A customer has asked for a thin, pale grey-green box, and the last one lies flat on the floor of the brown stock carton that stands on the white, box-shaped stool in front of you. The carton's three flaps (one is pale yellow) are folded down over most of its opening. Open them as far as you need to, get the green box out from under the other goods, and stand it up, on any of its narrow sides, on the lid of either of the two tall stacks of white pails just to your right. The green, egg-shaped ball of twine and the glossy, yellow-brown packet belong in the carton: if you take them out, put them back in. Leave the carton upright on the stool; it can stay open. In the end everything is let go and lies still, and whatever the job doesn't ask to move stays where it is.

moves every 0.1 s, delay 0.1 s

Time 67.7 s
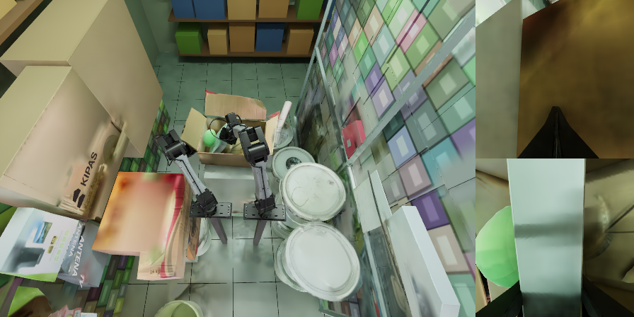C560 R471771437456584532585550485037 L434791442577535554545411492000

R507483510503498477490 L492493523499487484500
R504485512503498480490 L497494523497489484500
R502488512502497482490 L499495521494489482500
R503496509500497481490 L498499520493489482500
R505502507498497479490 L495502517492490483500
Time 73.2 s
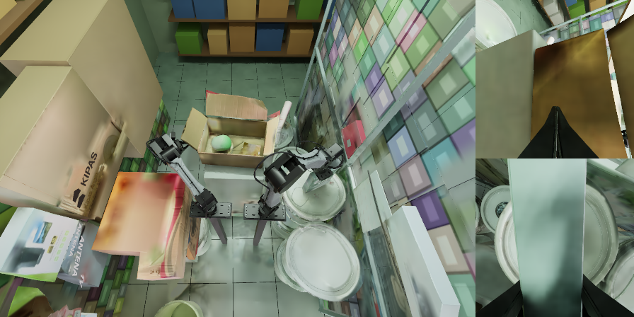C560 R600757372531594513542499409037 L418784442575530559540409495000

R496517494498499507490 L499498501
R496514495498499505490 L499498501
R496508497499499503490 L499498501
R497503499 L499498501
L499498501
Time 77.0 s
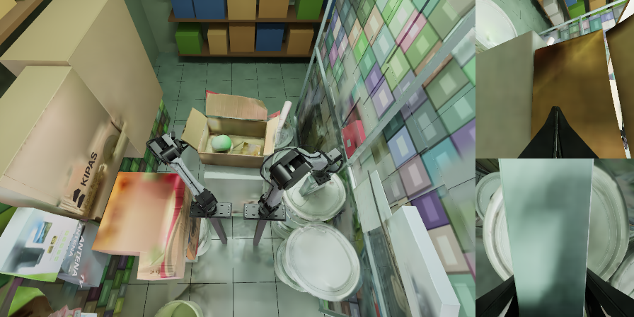C560 R599766371524596511543500410057 L418783442575530559541409495000

R501487500500500500520
R502472502501500499510
R506457504502500496500
R508446505504500494500
R508440506505500493500
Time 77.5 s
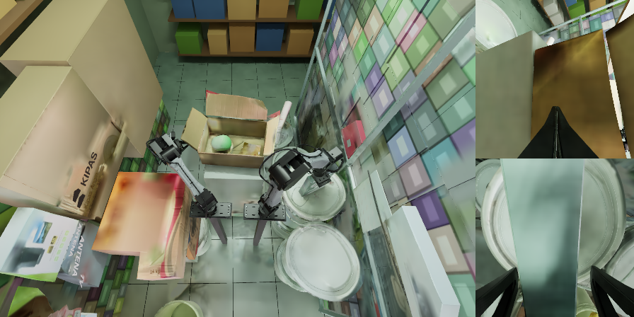C560 R596761368518598507543499410077 L418783442575530559541409495000

R504441504504500493500
R501443502504500494500
R502458502504500494500
R505472505504500494500
R504484504503500495500
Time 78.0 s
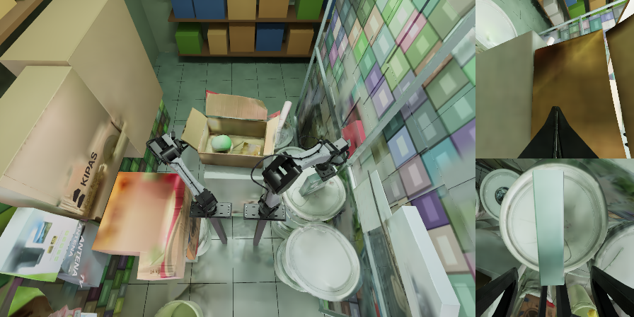C560 R595744368520598509543499410077 L418783442575530559541409495000

R503488503502500496500
R503488503502500496500
R503488504502500496500
R503488503502500496500
R502491503502500497500
R501495502
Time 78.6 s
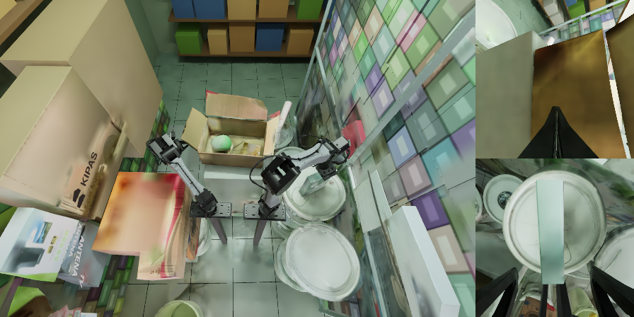C560 R596742369523597511543500410077 L418783442575530559541409495000

hold
hold
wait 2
R493500503499498501496
R485500507499495501500
R465498515498489502483
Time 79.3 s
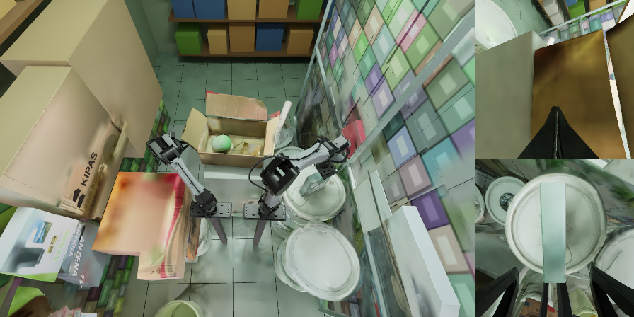C560 R595741370523597511544500410075 L418783442575530559541409495000

R449497520497484503485
R435500523496481505478
R431505522494481507485
R431508522493481507477
R432508522494481507484
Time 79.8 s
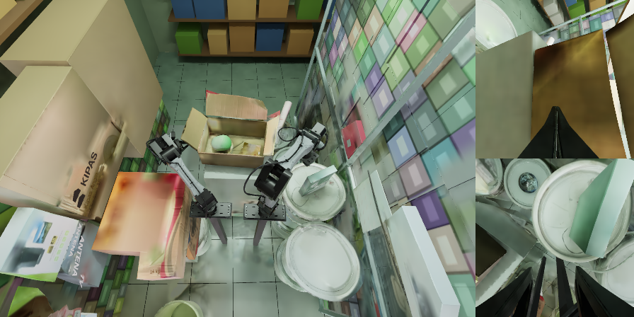C560 R572737382516598515567500426041 L418783442575530559541409495000

R433507522494481506477
R434506523495482506484
R438508527495482506479
R442511531494482506486
R445519531490483506500
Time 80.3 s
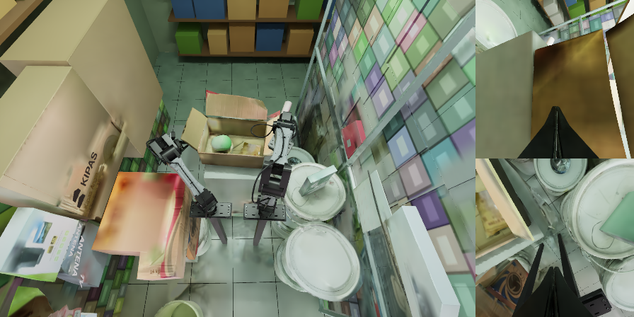C560 R544737393506599513588501452001 L418783442575530559541409495000

R447524530487483506500
R450529531486483506500
R453533531485482506500
R459537527485481505500
R463540524485480505500
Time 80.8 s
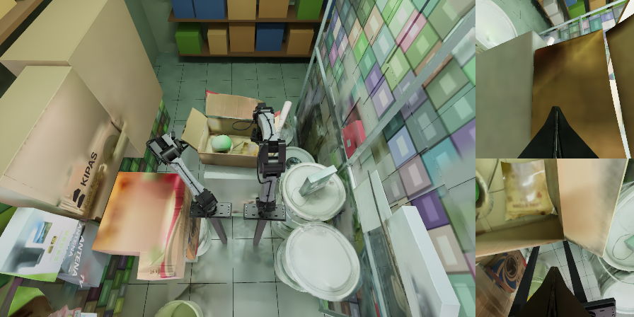C560 R523745408500600499597500475000 L418783442575530559541409495000

R470543517486484505500
R475546513487488505500
R484549506488493504500
R489552502489495503500
R492553498489497503500
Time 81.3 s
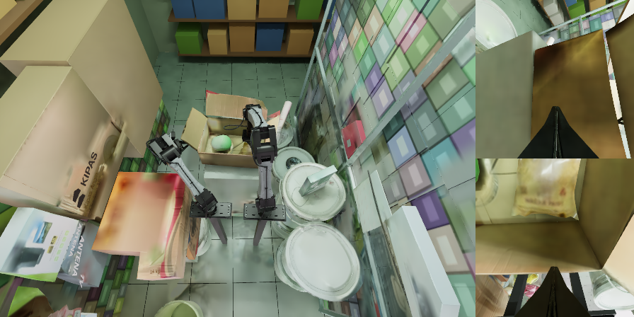C560 R513760416498599484600501490000 L418783442575530559541409495000

R494554495489497503500
R494547489490498503500
R494539483491498503500
R494528475492499503500
R493522468492499502500
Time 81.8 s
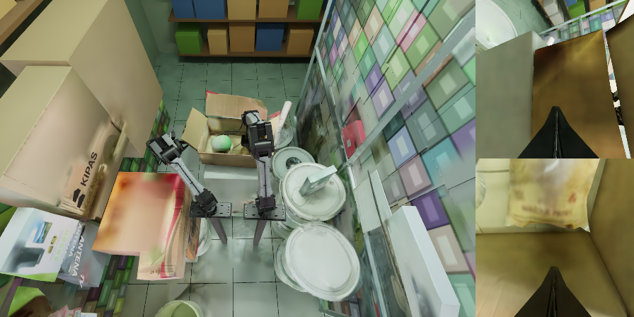C560 R512774417496598479600502491000 L418783442575530559541409495000

R493517466492500502500
R492509468494501502500
R492503472497502502500
R493499473499503502500
R493500473497502502500
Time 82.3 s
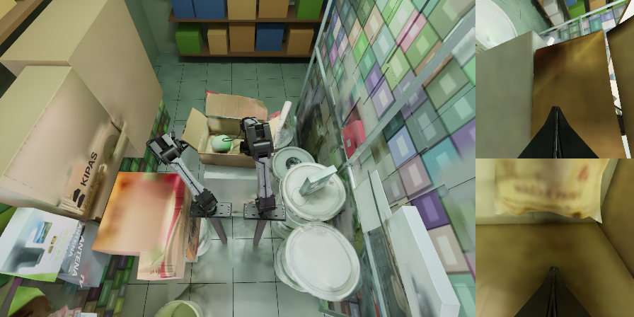C560 R509780409496597476600502491000 L418783442575530559541409495000

R494502474495501502500
R495503478495501502500
R496504481495501502500
R498500487495500502500
R499496494497500502500
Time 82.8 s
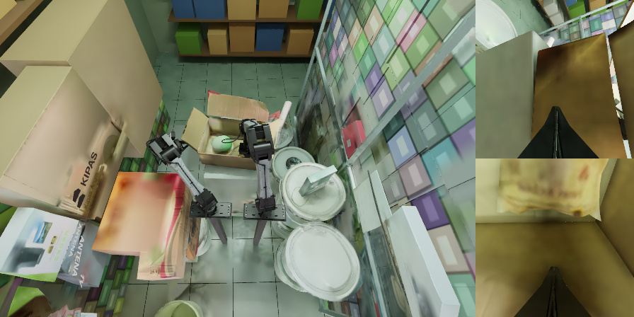C560 R509779407496597478599502489000 L418783442575530559541409495000

R499486501499500502500
R499478507501499502500
R498466509507499501500
R498457510512500500500
R497445508515500500500
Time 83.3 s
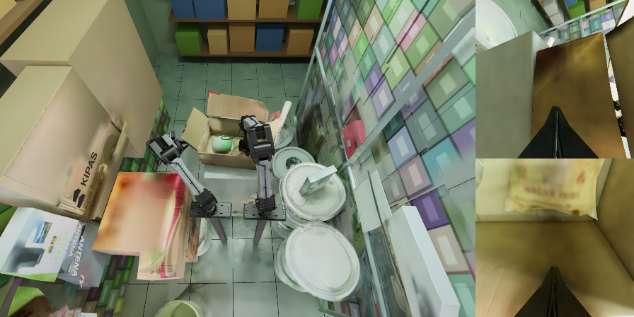C560 R508772409496598480599502489000 L418783442575530559541409495000

R496441507516500499500
R497443505515500498500
R498446505514501497500
R500460503511501497500
R501472502508501497500
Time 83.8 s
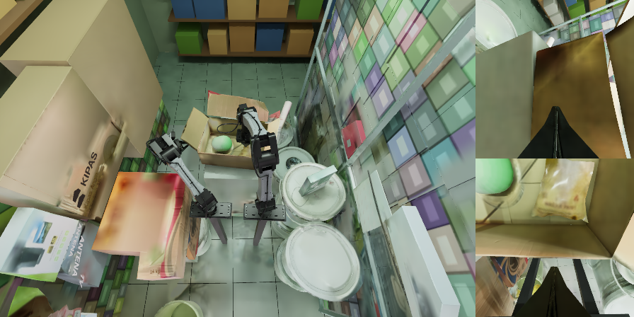C560 R505748412495600501599505491000 L418783442575530559541409495000

R503487500503501497500
R503496499
R503500499
R503500498
R502500498
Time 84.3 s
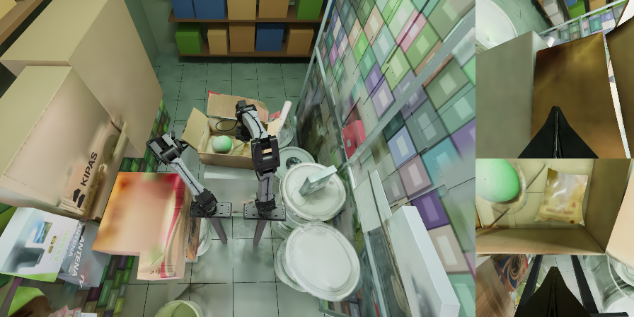C560 R505743413497600507599504490000 L418783442575530559541409495000

R502500498
hold
hold
hold
hold
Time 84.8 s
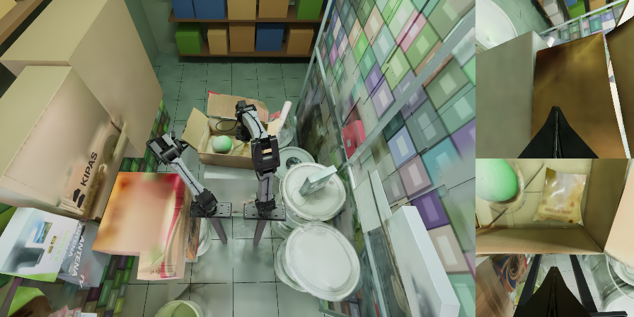C560 R506743412498600506599502490000 L418783442575530559541409495000

hold
hold
hold
hold
hold
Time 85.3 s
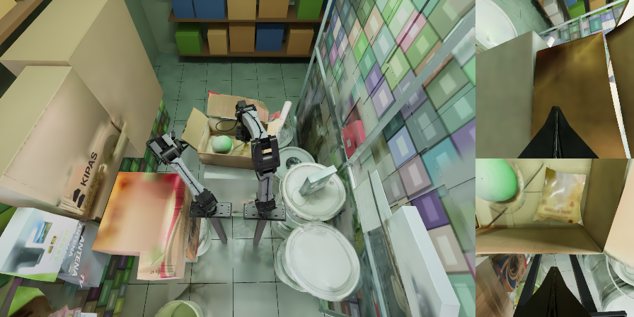C560 R506743412498600506599502490000 L418783442575530559541409494000

hold
hold
hold
hold
hold
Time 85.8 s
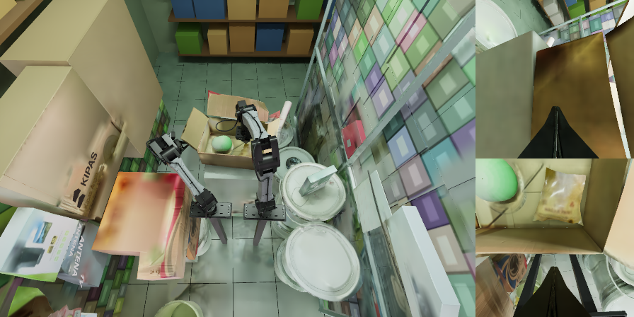C560 R506743412498600506599502490000 L418783442575530559541409494000

done
